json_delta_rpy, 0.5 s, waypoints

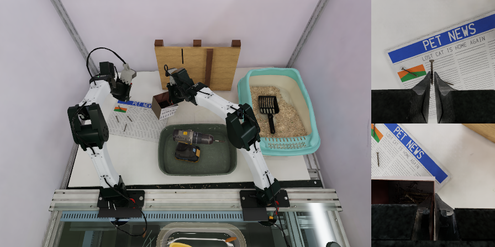R 459 102 122, 52 56 -64, 55 -80 -25, 3. L 484 327 103, 50 -26 -83, -51 -86 -4, 5. Camera -177 -3 949, 51 3 -86, 0 -100 -3

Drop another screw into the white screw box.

{"right": {"position": {"x": 0.1, "y": 0.0, "z": 0.1}, "grip": 0.00}, "left": {"position": {"x": -10.8, "y": -33.5, "z": 104.6}, "rotation": {"roll": -0.9, "pitch": -10.0, "yaw": -13.8}, "grip": 0.00}}
